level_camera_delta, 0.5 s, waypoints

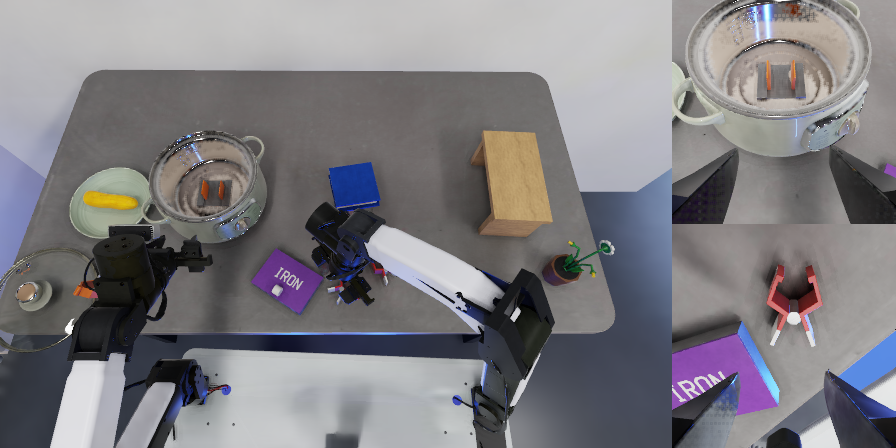R -3 773 212, -19 98 -10, 60 3 -80, 52. L -289 651 260, 0 64 76, 100 0 1, 56. Camera 855, 0 91 41, 100 0 0

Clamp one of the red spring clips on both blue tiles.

R504506497498500497500 L500500500500500500501
